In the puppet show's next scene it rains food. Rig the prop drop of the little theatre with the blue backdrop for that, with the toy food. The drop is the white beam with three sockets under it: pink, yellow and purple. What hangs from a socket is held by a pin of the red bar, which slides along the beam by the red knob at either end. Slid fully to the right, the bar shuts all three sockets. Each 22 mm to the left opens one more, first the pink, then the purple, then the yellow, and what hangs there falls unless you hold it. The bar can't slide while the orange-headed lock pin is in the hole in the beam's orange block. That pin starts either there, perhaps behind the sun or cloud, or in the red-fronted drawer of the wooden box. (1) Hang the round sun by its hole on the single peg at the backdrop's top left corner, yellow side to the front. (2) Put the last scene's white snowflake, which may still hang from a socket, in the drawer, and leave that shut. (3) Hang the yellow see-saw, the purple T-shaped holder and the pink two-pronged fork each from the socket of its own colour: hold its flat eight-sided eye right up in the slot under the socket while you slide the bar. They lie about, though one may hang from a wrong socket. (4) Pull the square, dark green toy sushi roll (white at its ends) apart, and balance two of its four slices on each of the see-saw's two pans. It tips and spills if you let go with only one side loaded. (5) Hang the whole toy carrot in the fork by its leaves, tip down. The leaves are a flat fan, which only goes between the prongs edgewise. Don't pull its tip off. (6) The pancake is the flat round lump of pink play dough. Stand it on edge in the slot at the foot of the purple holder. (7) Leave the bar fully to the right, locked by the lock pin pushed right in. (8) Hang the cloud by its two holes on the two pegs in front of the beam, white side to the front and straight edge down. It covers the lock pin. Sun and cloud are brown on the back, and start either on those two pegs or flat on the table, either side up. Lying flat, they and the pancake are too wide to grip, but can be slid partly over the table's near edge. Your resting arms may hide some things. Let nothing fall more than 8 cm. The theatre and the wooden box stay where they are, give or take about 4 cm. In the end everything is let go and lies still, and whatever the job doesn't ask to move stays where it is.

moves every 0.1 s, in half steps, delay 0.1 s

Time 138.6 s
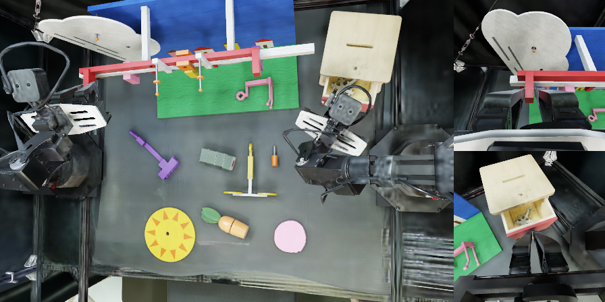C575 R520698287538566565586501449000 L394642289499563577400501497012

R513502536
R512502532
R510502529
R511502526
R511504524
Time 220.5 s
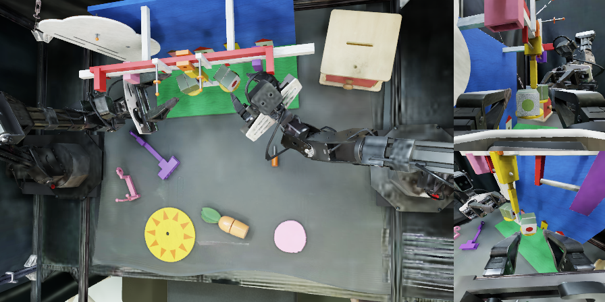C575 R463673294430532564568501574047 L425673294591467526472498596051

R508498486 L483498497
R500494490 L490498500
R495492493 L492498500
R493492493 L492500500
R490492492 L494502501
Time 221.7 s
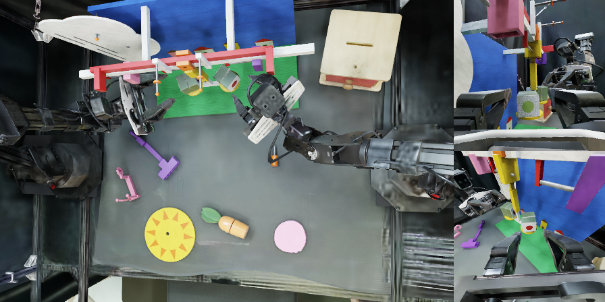C575 R463673293430532564567500574047 L424672294591467526472498596051

R497496496 L494502501
L494502501
L494502501
L494502499
L494502499
L496500501
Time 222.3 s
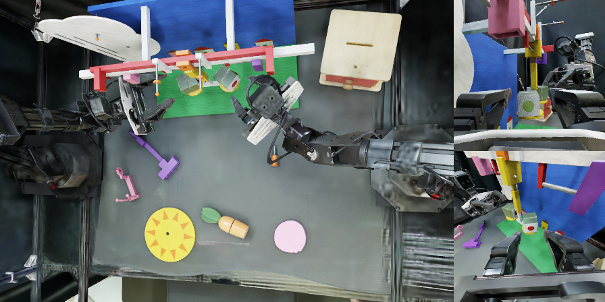C575 R463672292430532563567500574047 L424672294591467526472498596051

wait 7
L498506498492496502500
L495510497486490503500
L493512493478480504500
L490514490473474507500
L486516492471470508500
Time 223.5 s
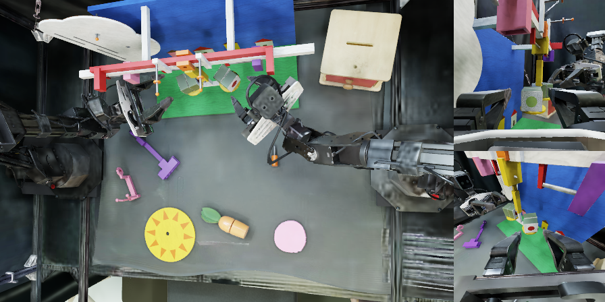C575 R463672292429532563567500575047 L422674294588473539462508592051

L481518498469468508500
L479520498469466506500
L481520498469466506500
L483518495468466504500
L486516492468466502500
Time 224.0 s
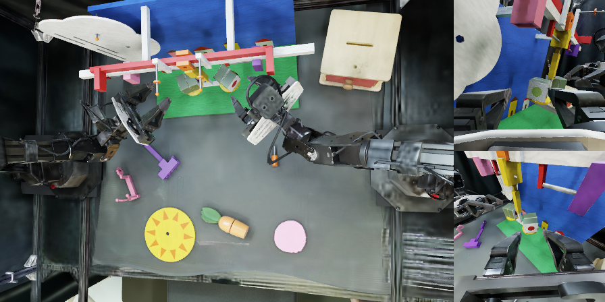C575 R463672292429532563567500575047 L418677294577487562441523578051

L488516490468468502500
L487518486466468502500
L485518487466468502500
L487518486466470502500
L489516486466470502500
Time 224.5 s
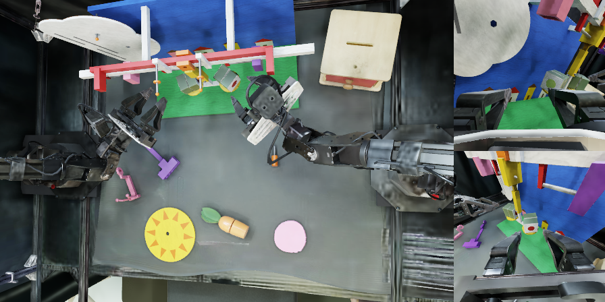C575 R463672292429532563567500575047 L413681293558507581423537552051

L489514486466470504500
L488514482466470504500
L488512482466470504500
L488512482466470504500
L490510480466470504500
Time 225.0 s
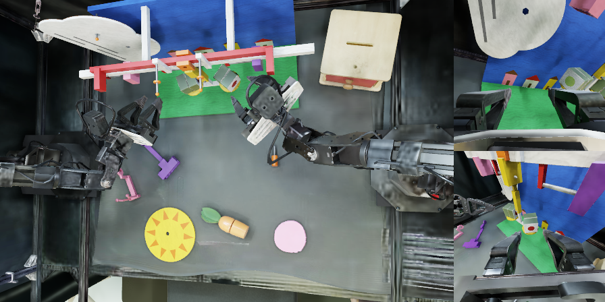C575 R463672292429532563567500575047 L407684291536531588412543521051

L488508480466470504500
L488506480466470504500
L486506482466470504500
L486506482466470504500
L486504482466470502500
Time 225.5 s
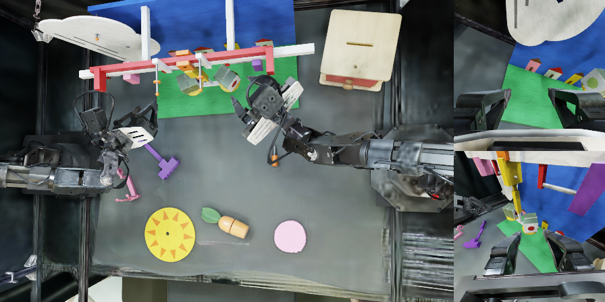C575 R463672292429532563567500575047 L402687287511556582409539485051

L486504482466470502500
L486504482466470504500
L488506482466470504500
L488508482467470506500
L489510484467470506500
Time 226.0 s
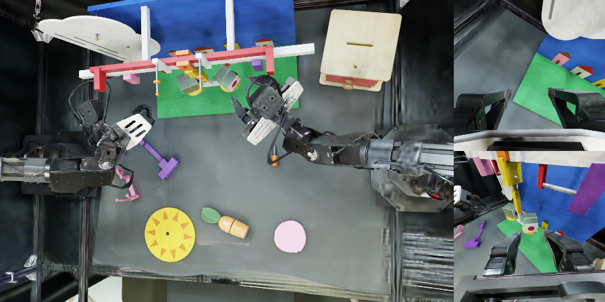C575 R463672292429532563567500575047 L397689283492574567414529458051

L491510485467470508500
L493510487469470506500
L494510489469470506500
L496510491469472506500
L495518497474480505500
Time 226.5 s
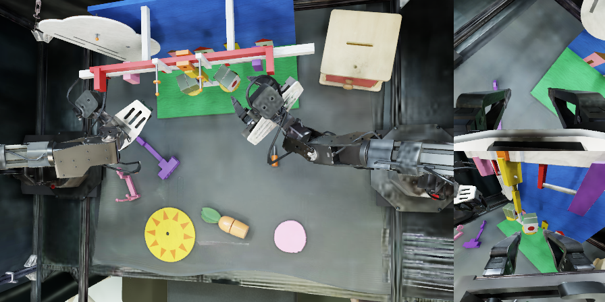C575 R463672292429532563567500575047 L392691280475587543426511433051

L496524503482486503500
L499524504488492502500
L500518502494496501500
L501516504
L496520503498500502500
